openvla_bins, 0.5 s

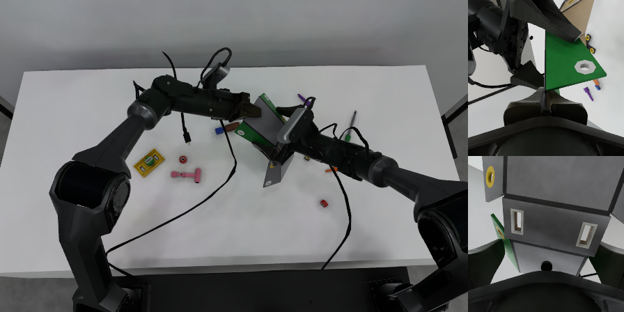R 86 -68 813, -74 -36 57, -56 79 -23, 99. L 49 -103 785, 86 10 49, -50 17 85, 3. Camera 954, -2 -38 -93

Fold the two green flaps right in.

126 127 135 108 111 120 255 128 128 128 127 127 128 0
